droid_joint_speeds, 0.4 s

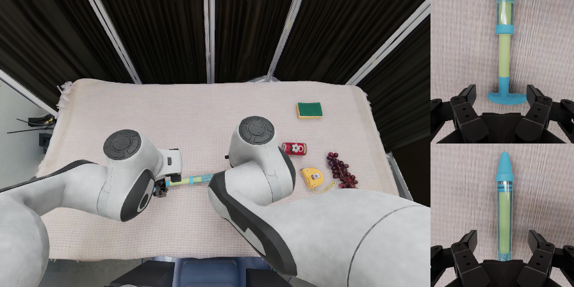R joints 9 10 12 -141 -5 151 59, 453 -74 84, 1 0 -100, -98 -20 -1, 70. L joints 0 1 -10 -155 0 155 23, 403 179 80, 0 0 -100, -98 -20 0, 70. Camera 282 -5 749, 37 2 -93, 7 -100 0

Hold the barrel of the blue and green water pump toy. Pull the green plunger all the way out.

[0.03, 0.16, -0.04, 0.01, -0.09, 0.15, 0.07, 0.18, 0.01, 0.19, 0.01, 0.01, 0.11, 0.19, -0.07, 0.18]
